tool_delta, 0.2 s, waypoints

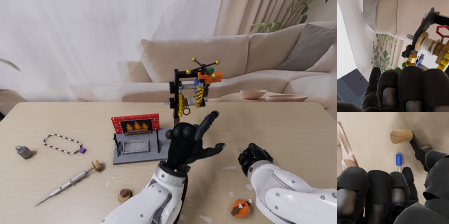R 308 580 288, 40 91 4, 9 0 -100, 30, tips -14 -130 201, 5 -170 204, -4 -123 119, -5 -129 104, 21 -117 97. L 124 380 304, 94 6 32, -19 -72 67, 67, tips -42 116 206, -17 195 203, -4 127 108, 4 136 94, 15 128 80. Camera 622, -1 72 70, 100 1 0

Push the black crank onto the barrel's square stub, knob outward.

R499502508500500500503t500500500i500500500r500500500l500500500 L500500500500500500502t500500500i500500500
